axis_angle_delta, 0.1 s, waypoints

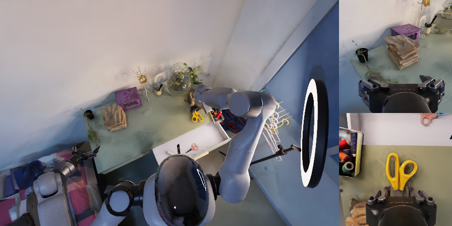R 499 -190 135, 13 5 -99, -35 94 0, 38. L 302 469 232, 77 -30 -56, -36 -93 1, 102. Camera -16 23 1170, 45 -3 -89, -9 -100 -1

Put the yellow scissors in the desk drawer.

right position: -3.5 0.3 3.3; rotation: 0.46 -0.21 0.86 0.3; gripper: 0.0
